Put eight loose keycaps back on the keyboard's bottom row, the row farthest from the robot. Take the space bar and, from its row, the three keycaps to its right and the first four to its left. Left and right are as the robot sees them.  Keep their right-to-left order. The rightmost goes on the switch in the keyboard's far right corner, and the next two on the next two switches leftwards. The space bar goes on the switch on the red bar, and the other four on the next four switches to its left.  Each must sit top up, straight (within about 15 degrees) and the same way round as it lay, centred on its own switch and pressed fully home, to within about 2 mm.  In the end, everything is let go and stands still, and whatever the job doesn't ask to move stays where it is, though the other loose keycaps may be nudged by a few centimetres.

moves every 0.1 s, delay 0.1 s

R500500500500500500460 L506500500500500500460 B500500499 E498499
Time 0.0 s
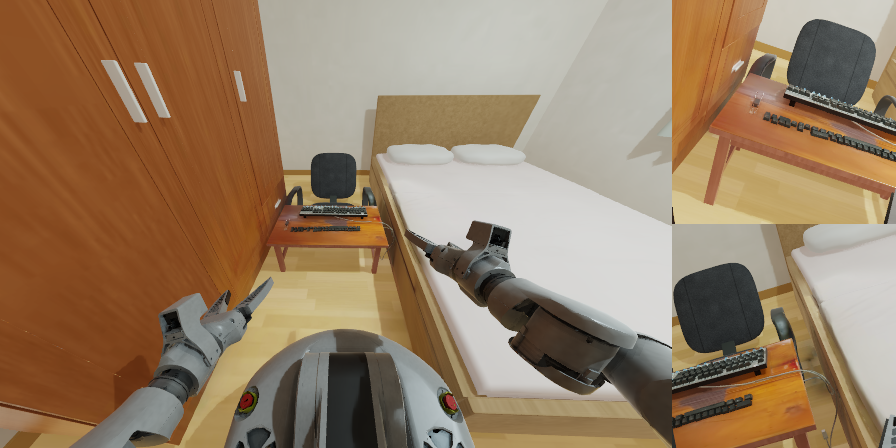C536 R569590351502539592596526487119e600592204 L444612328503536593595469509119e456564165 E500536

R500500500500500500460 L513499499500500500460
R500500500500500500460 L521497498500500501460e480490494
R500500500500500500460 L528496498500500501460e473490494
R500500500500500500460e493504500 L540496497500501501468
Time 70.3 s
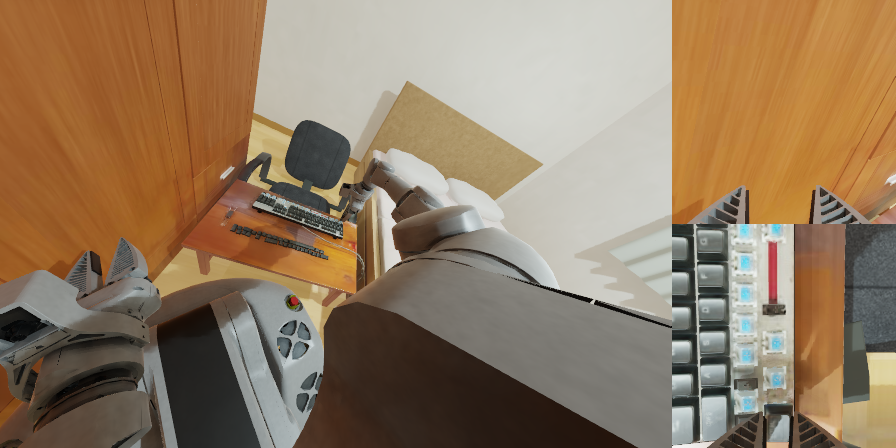C543 R580663424501600509510491599013e576564332 L436602299445535576570469565035e502565151 E457554

R499505500e502496501
R499505499e502496501
R499501500
R499501502
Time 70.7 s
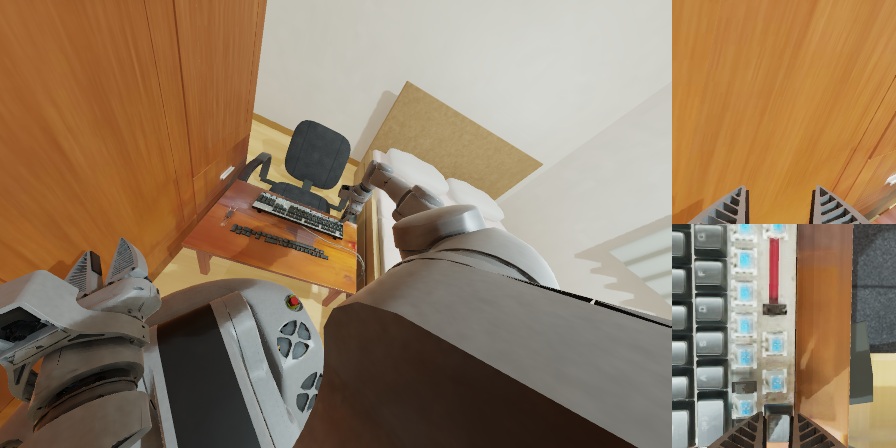C543 R580664424502600509510491599013e576564332 L436602299445535576570469565035e502565151 E457554

R499503501
R499504501
R499503501
R499503501
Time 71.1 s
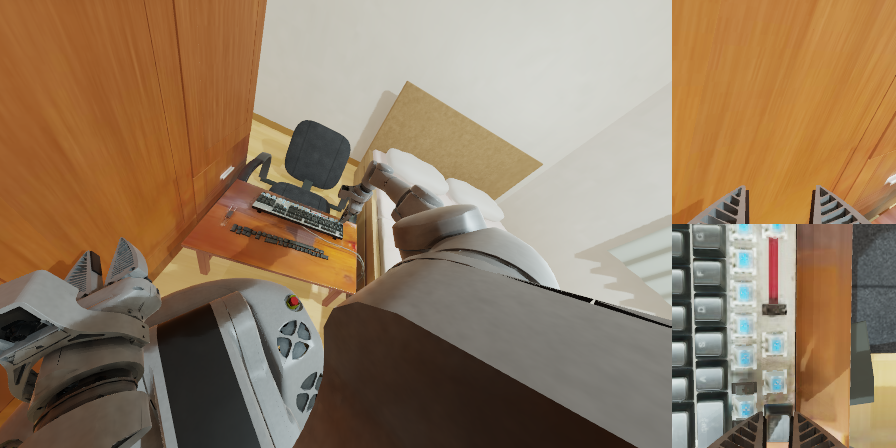C543 R580665424501600509510491599013e576564333 L436602299445535576570469565035e502565151 E457554

R499502501
R499502501
R499502501
R499502501
R499502501
R499502501
R499502501
R499502501
R499502501500500500514
R499501501500500500506
R499494502
R500487501
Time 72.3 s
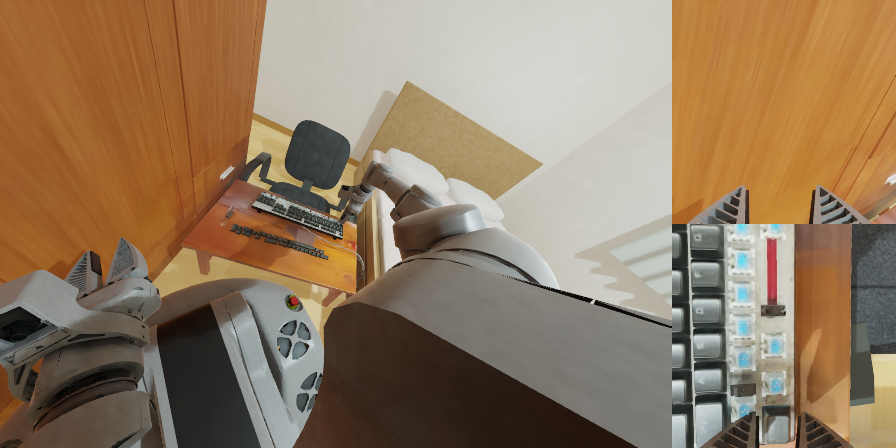C543 R579665424501600509510491599020e577564332 L436602299445535576570469565035e502565151 E457554

R500476497
R498469493
R495473476501500499500
R490480461e555459474
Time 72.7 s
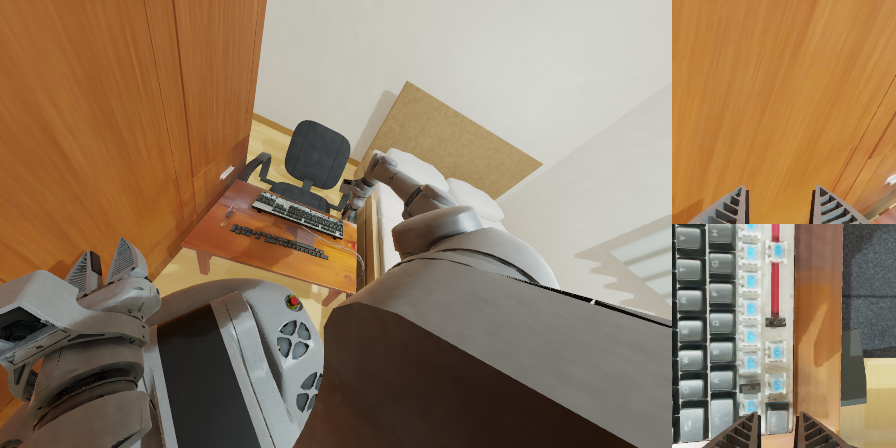C543 R574653422498599511510490599019e585558329 L436602299445535576570469565035e502565151 E457554

R495491447500499496495
R496493449501499496495
R493504435499499496494e530501461
R488510420498499496495e530512455
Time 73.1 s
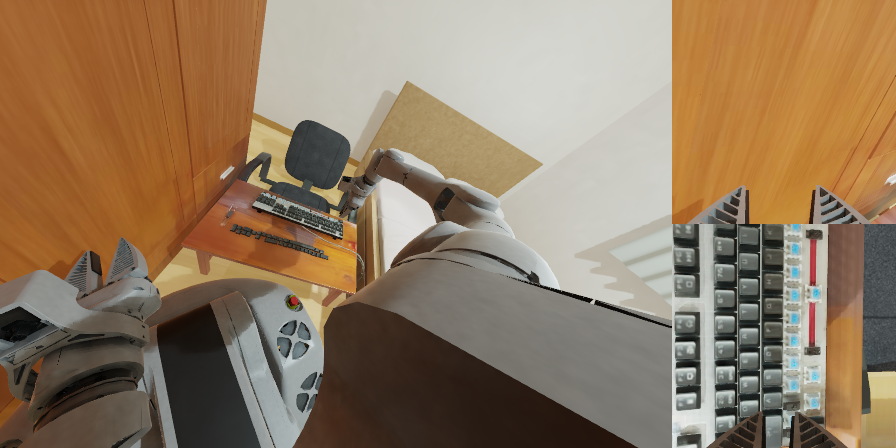C543 R569647411499599514509486599013e598550320 L436602299445535576570469565035e502565151 E457554

R488511412498500496495e531517451
R491512409498501497495e530516450
R494516415497502497495e525512457
R494521429497501498500
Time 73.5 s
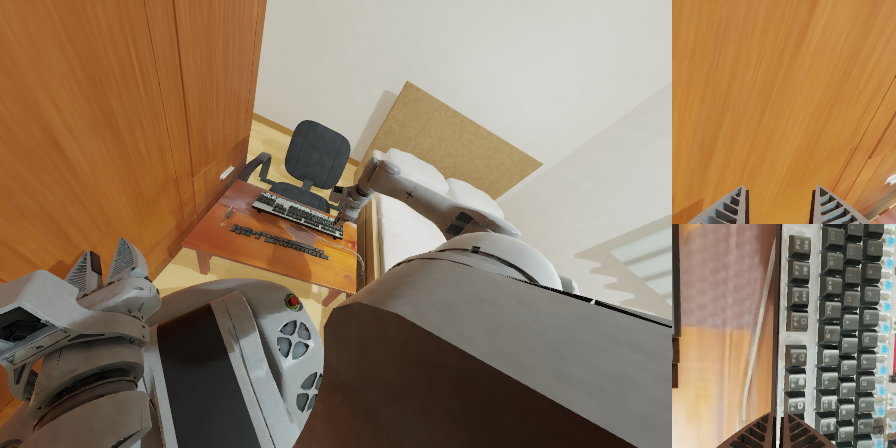C543 R561649384501599514508486599000e606555308 L436602299445535576570469565035e502565151 E457554

R492520461
R493523476
R498526487
R498522497
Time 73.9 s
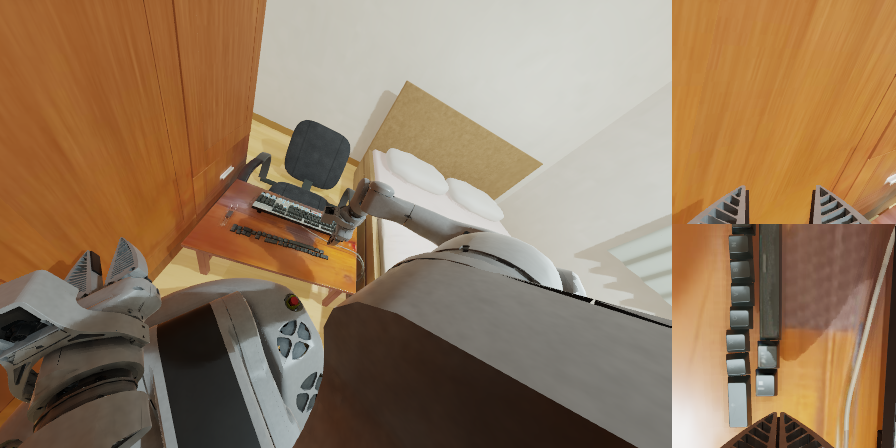C543 R559658371502599513507486599000e609558301 L436602299445535576570469565035e502565151 E457554

R499517502
R498512503
R498506503
R499502502
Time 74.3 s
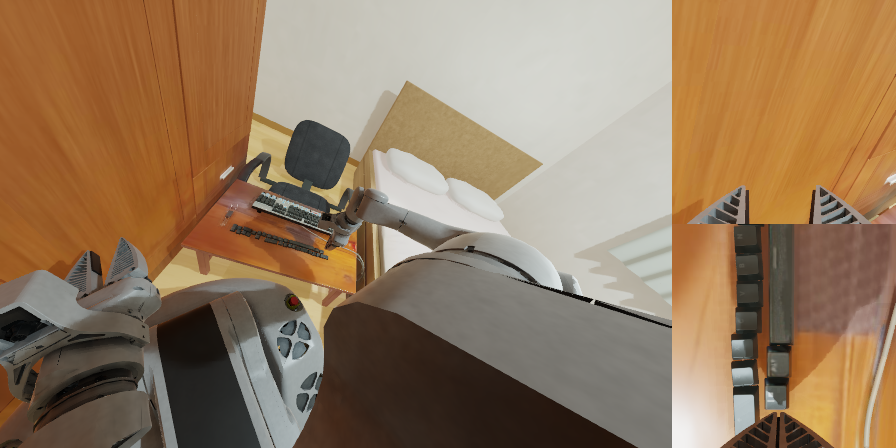C543 R559663372502599514508486599000e608560301 L436602299445535576570469565035e502565151 E457554

hold
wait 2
R498504501
R496508501
R495507502
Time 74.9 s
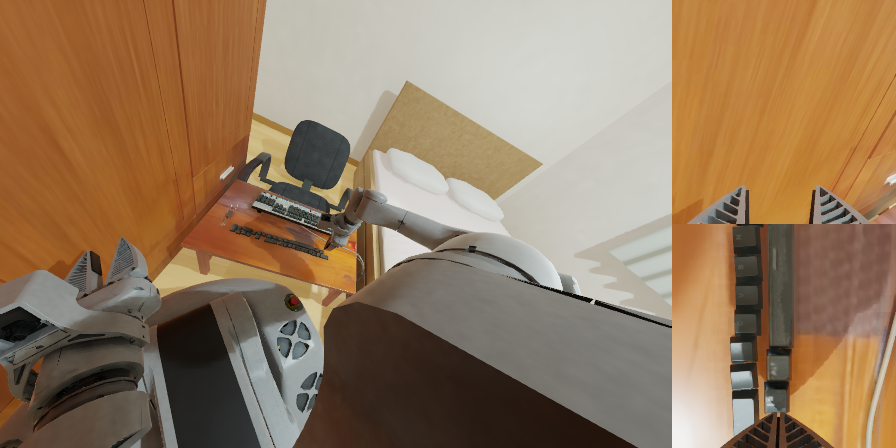C543 R558665371502599513508487599000e607561301 L436602299445535576570469565035e502565151 E457554

R495506503
R496507503
R498504503e497509498
R499503503e497509497
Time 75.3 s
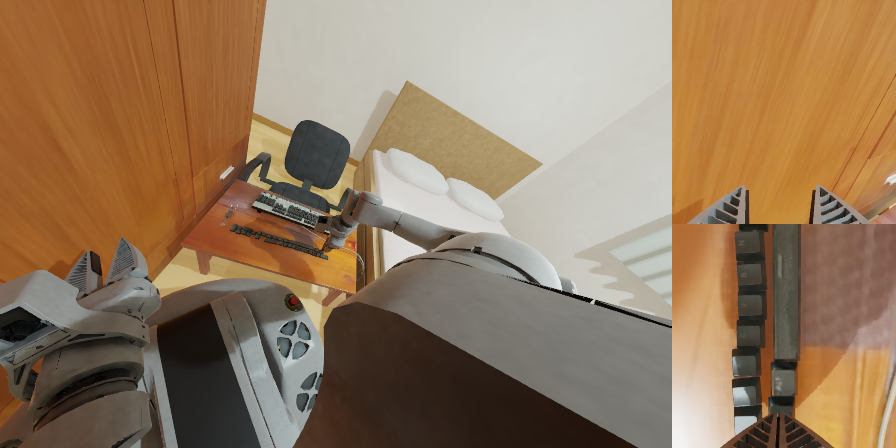C543 R557668372502599514507486599000e606563301 L436602299445535576570469565035e502565151 E457554

R498505500
R499505500
R500504502
R501503504
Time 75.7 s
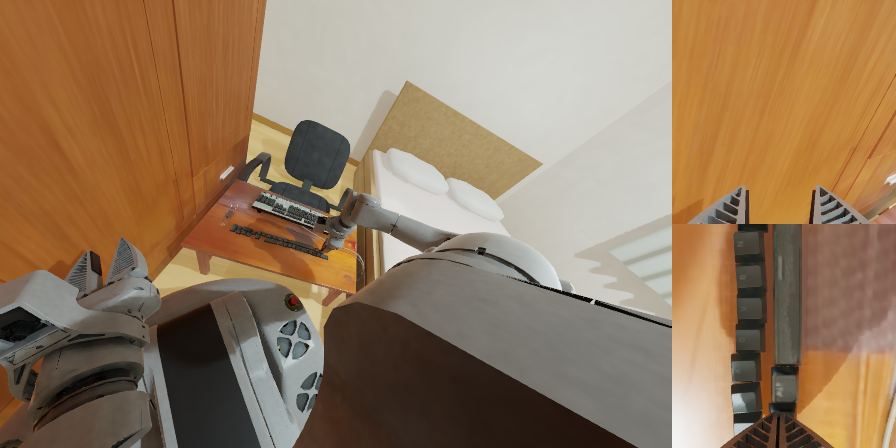C543 R556670371502599513508487599000e605565301 L436602299445535576570469565035e502565151 E457554

R501501505
R501500508
R501500509
R502500509e497505501
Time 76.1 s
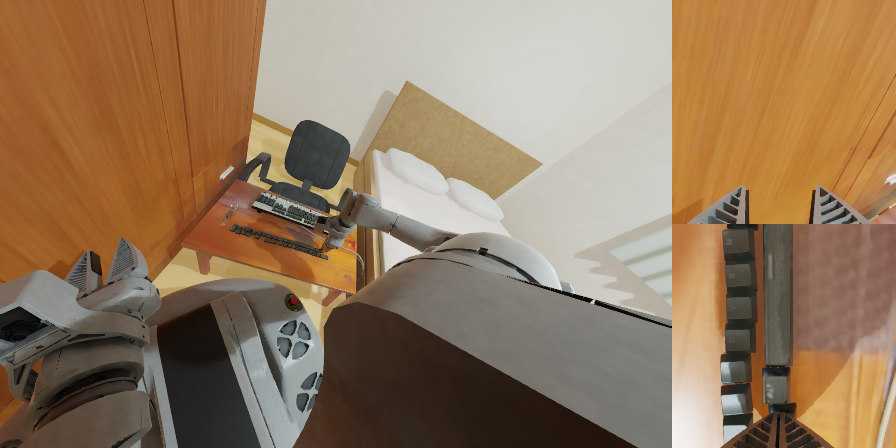C543 R557670374502599514508486599000e605566301 L436602299445535576570469565035e502565151 E457554

R502500508e497505500
R501500508
R501500508
R501498505
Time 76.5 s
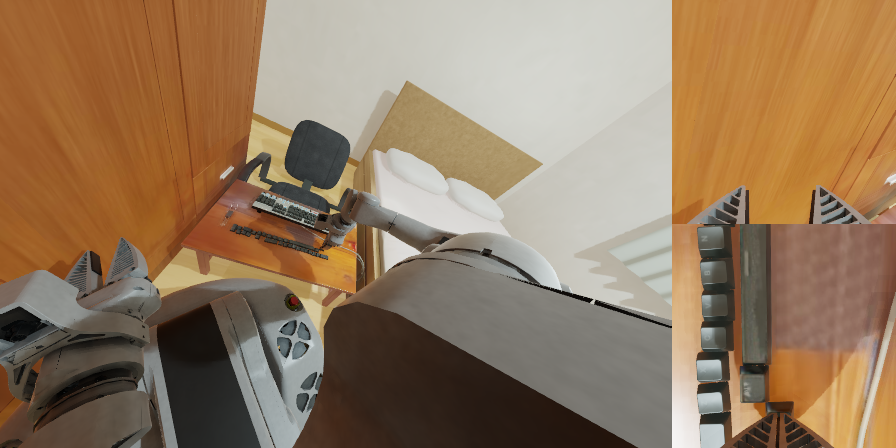C543 R557670377502599514508486599000e604566302 L436602299445535576570469565035e502565151 E457554

R500496502
R500495499500500500525
R500494499501500500525
R501497497500501500517
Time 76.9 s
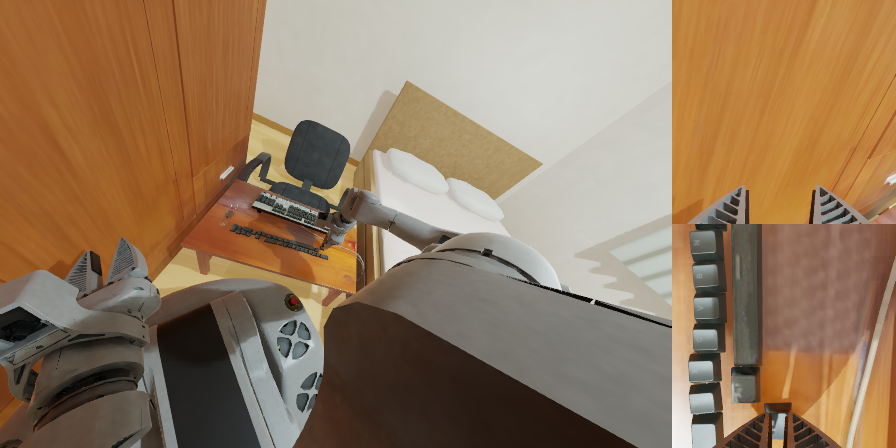C543 R557669377501599514508486599021e604566303 L436602299445535576570469565035e502565151 E457554

R502499499
R502499500
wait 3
R501500502
R500500504
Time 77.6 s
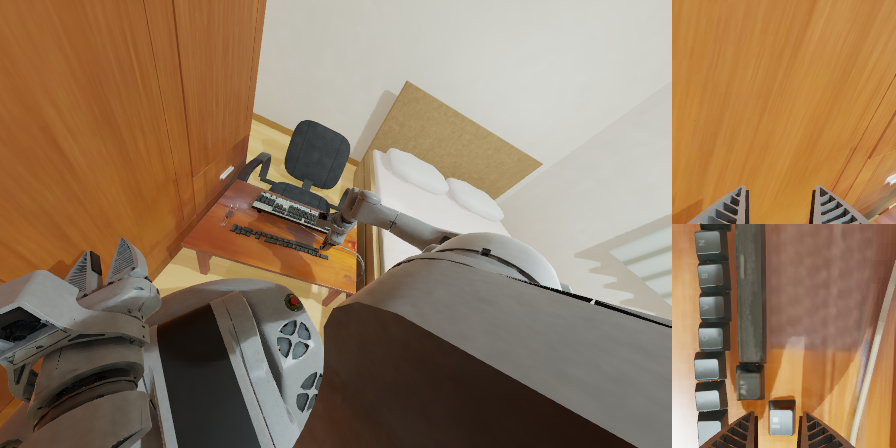C543 R557668377501599514509486599023e604566302 L436602299445535576570469565035e502565151 E457554

R500501504
R499502501
R499502499
R498503499
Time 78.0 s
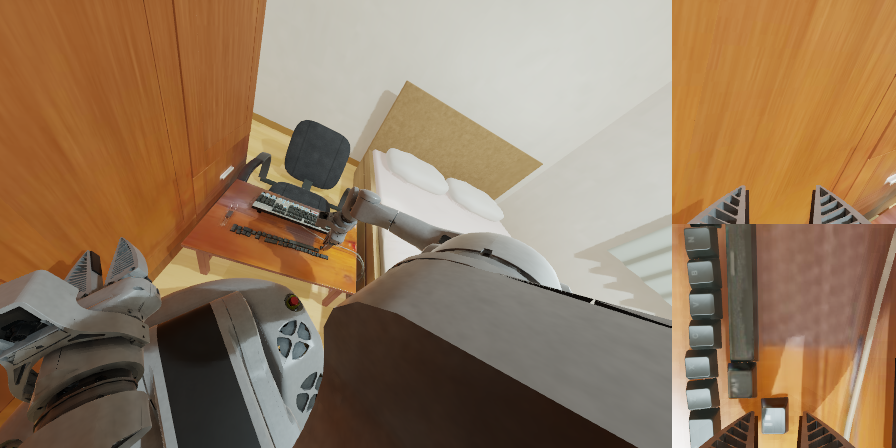C543 R558669378502599514509486599023e604566303 L436602299445535576570469565035e502565151 E457554

R498504500
R499504501
R499504501
R499505500
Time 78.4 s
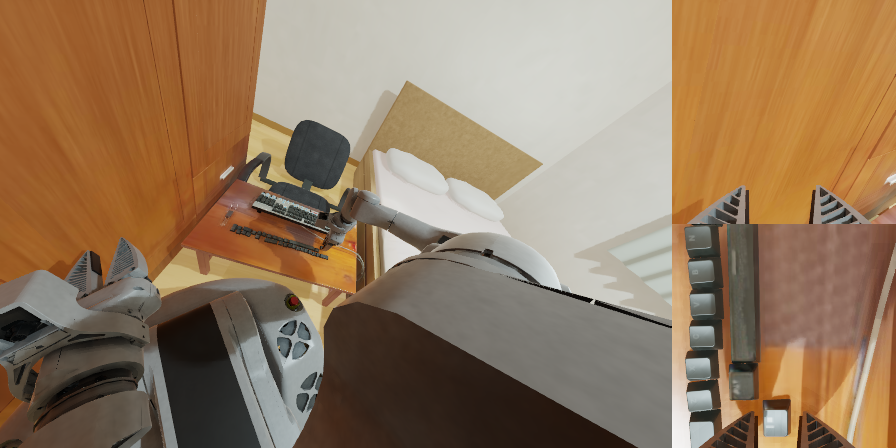C543 R558670378502599514509486599023e604567303 L436602299445535576570469565035e502565151 E457554

R498504501
R498503501
R498501501501499500495
R499501501500499500495
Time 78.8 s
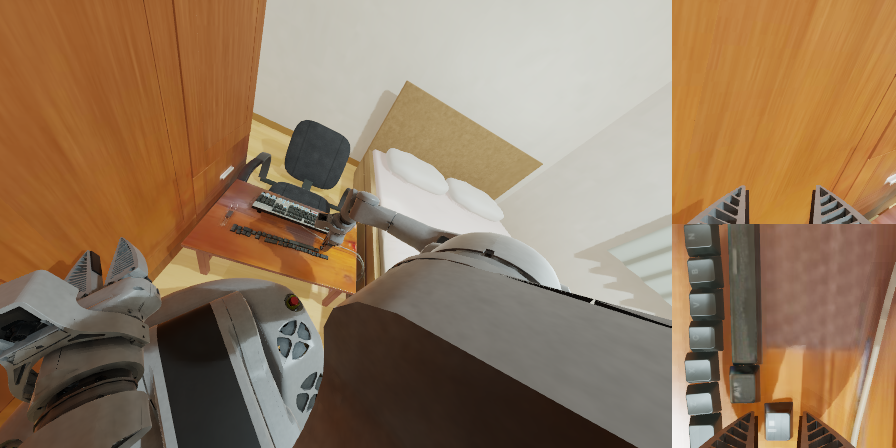C543 R557671378502599514509486599022e603567303 L436602299445535576570469565035e502565151 E457554

R499501500500499500494
R500501500500499500494e498504498
R499500500500500500495e498505498
R498500499500500500495
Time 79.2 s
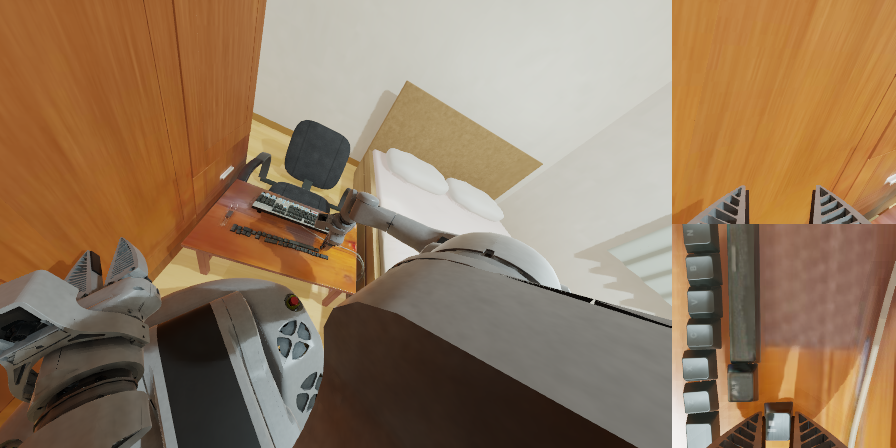C543 R557671378502599514508486599014e603568302 L436602299445535576570469565035e502565151 E457554

R500500500500500500495
R501500501500500500495
R501500501500500500507
hold
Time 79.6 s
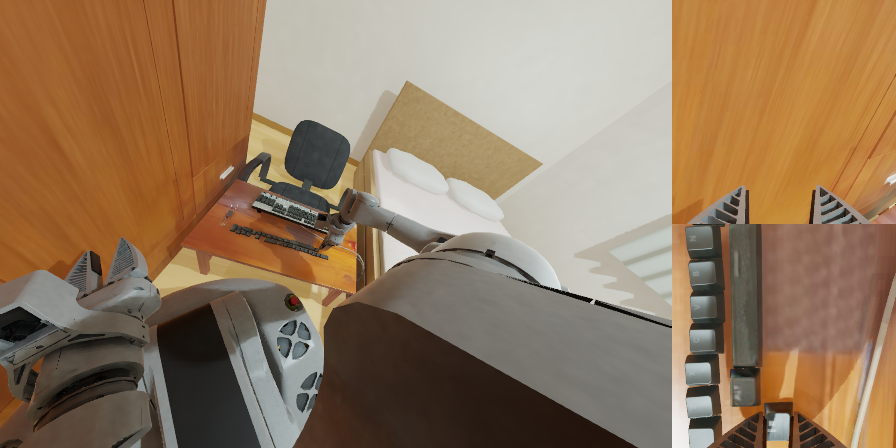C543 R557671378502599514508486599013e603568302 L436602299445535576570469565035e502565151 E457554

hold
hold
R501493501
R501486501
R501475501
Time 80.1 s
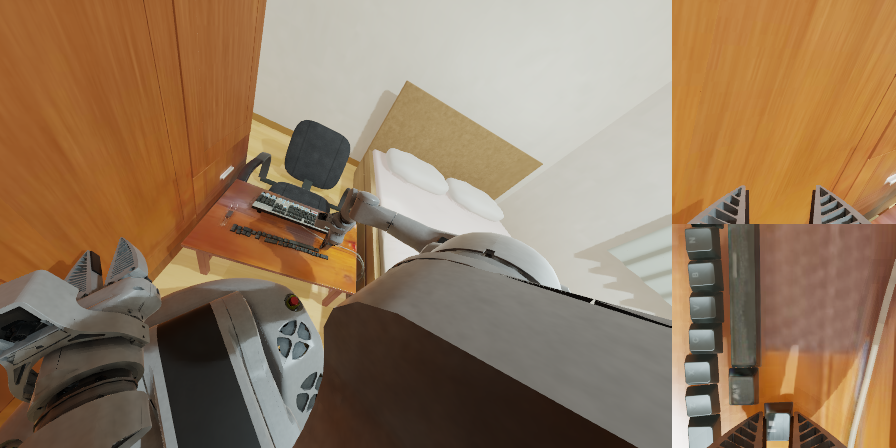C543 R557668378501599514508486599013e604566303 L436602299445535576570469565035e502565151 E457554

R502468499
R505462505498501499500
R508459510
R512467528
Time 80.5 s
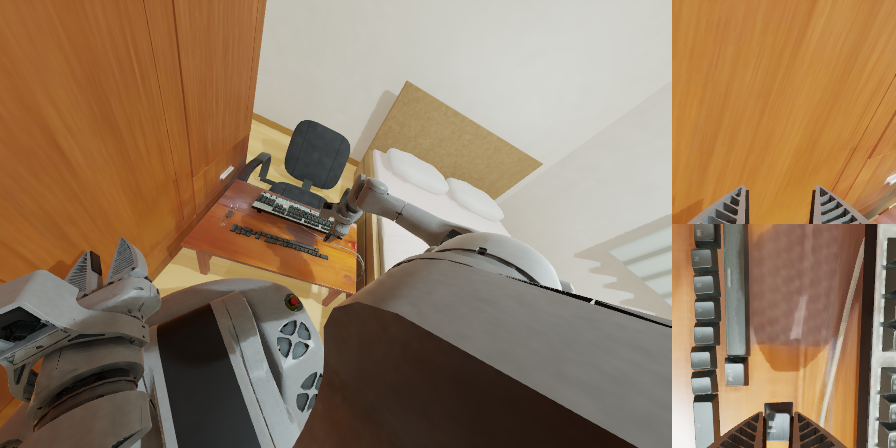C543 R558653381501599513509487599013e604560307 L436602299445535576570469565035e502565151 E457554

R517480537498500499500e493477524
R518489547e488477530
R519492554500500500500
R517494557500501500500
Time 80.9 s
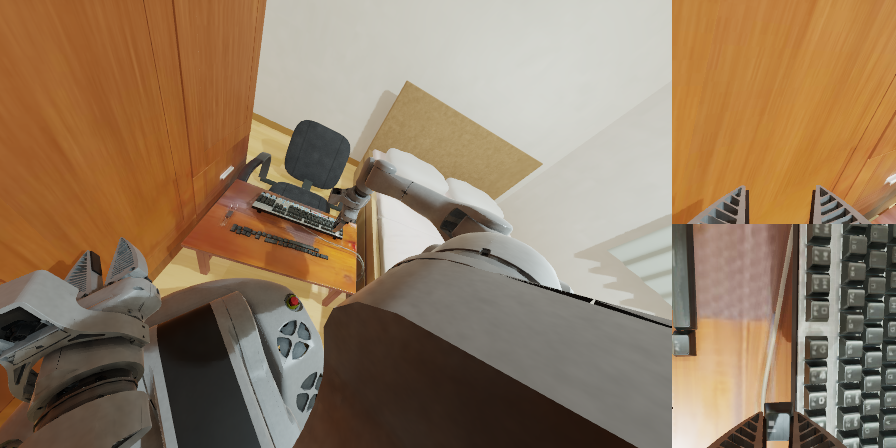C543 R565651394502600507509492599013e601554315 L436602299445535576570469565035e502565151 E457554

R514490564
R510488570503501502500e461526530
R506491571502501503500e449533533
R499502558501500504500e444529533
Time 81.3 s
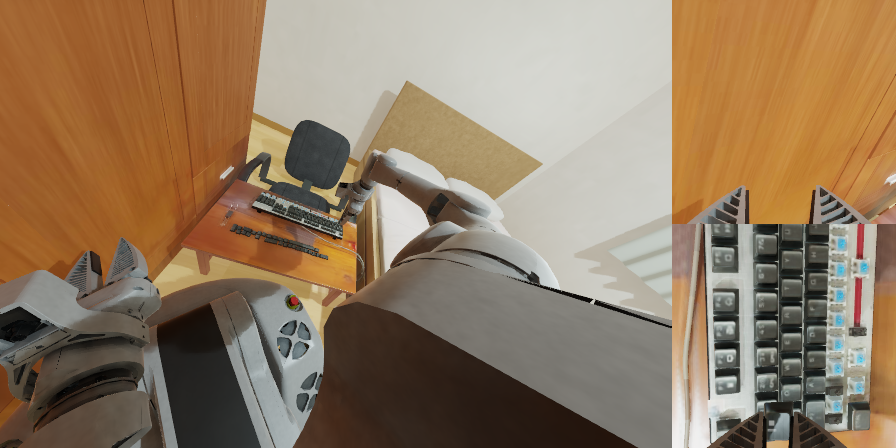C543 R575652412505600507511492599013e591556325 L436602299445535576570469565035e502565151 E457554

R494507548500500504500e443519533
R489512528500500504500
R488513516501500503500
R494515506
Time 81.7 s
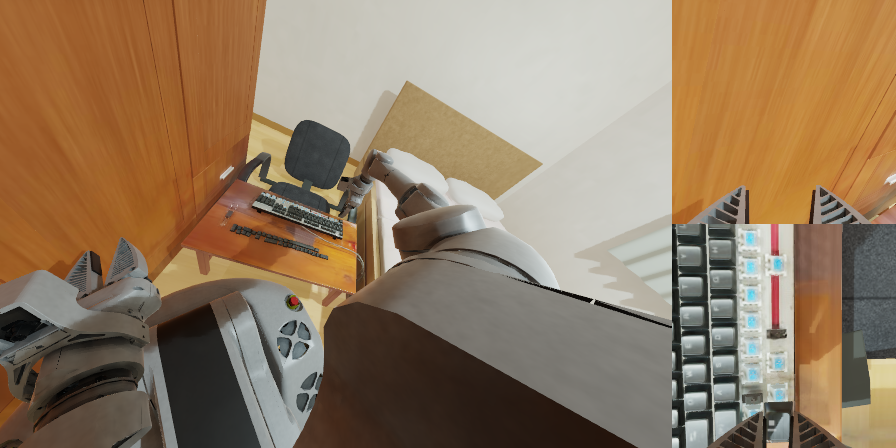C543 R574657424501600507511492599013e576563333 L436602299445535576570469565035e502565151 E457554

R496513502
R498507501
R499503500
hold
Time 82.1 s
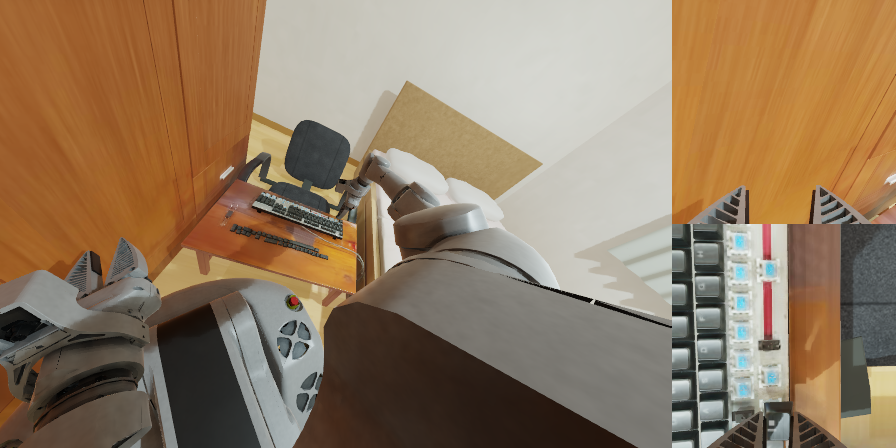C543 R574660425501600507511493599013e572564334 L436602299445535576570469565035e502565151 E457554

hold
hold
hold
hold
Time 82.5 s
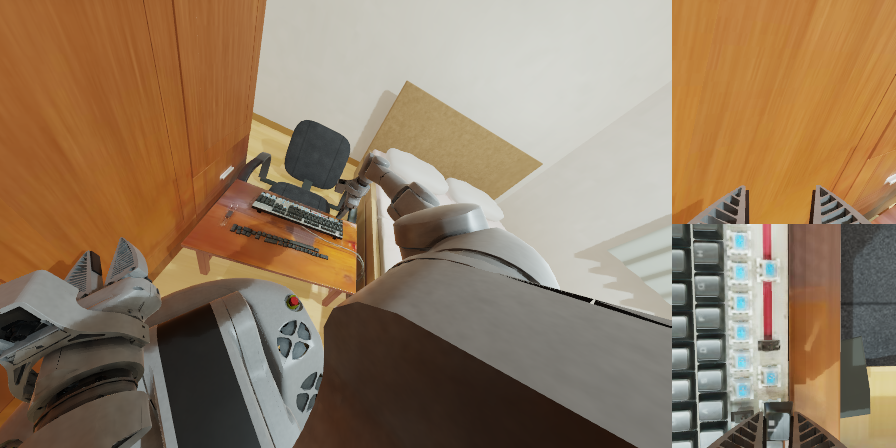C543 R574661425501600507511493599013e572564334 L436602299445535576570469565035e502565151 E457554

R500502499
R501503499
R501504499
R501505499
R501505499
R501505499
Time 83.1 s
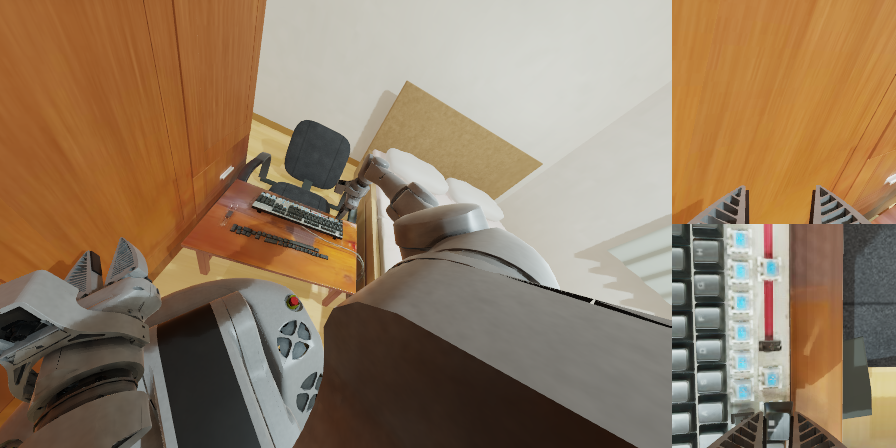C543 R574662425501600507511492599013e572564334 L436602299445535576570469565035e502565151 E457554

R501505498e504496500
R500505499e505495500
R500500501
R499500502
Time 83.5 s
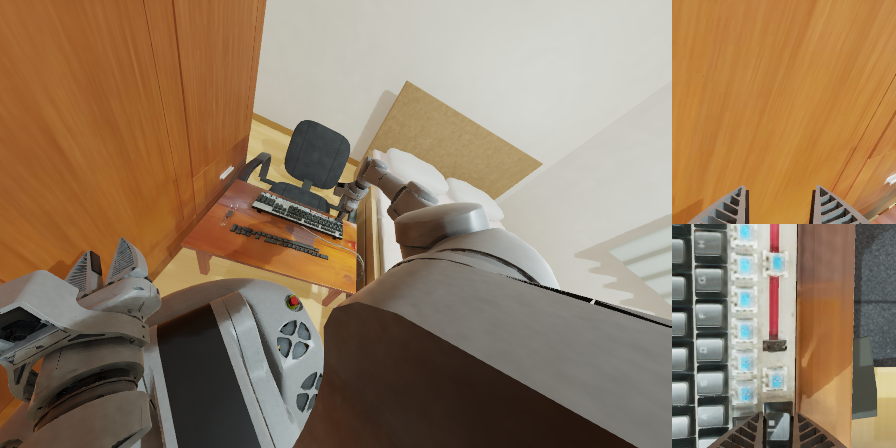C543 R574664424502600507510493599013e573564334 L436602299445535576570469565035e502565151 E457554

R500501501
R500502501
R499503501
R499504501
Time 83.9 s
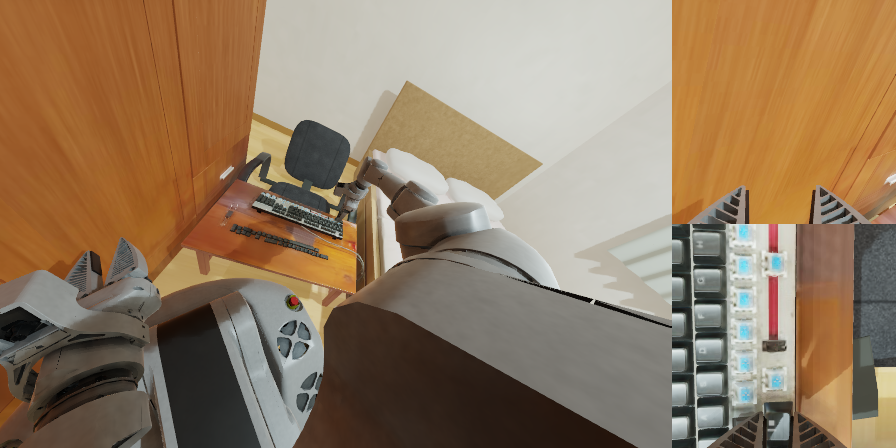C543 R574665424502600507511493599013e572564334 L436602299445535576570469565035e502565151 E457554

R500503501
R500502501
R499502501e504496500
R499502501e504496501
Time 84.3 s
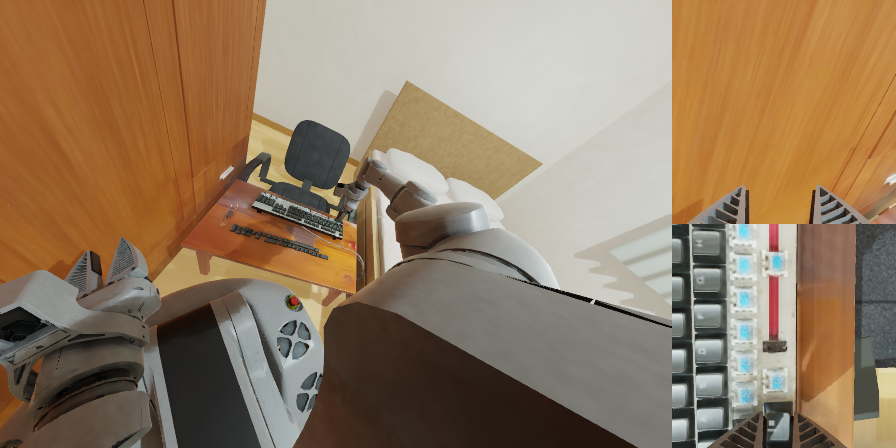C543 R574665424501600507510493599013e572564334 L436602299445535576570469565035e502565151 E457554

R500500500
R500500500
hold
hold
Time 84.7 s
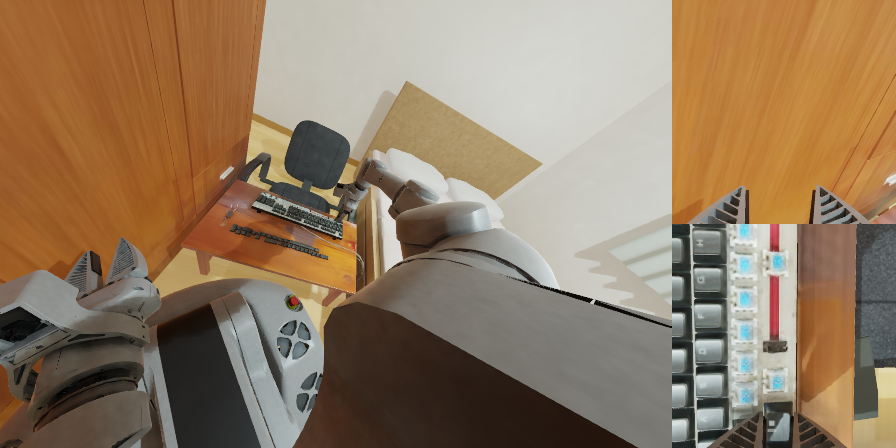C543 R574665424502600507510493599013e573563335 L436602299445535576570469565035e502565151 E457554

hold
R499500500500500500514
R499500500500500500506
R500494500
R501488501
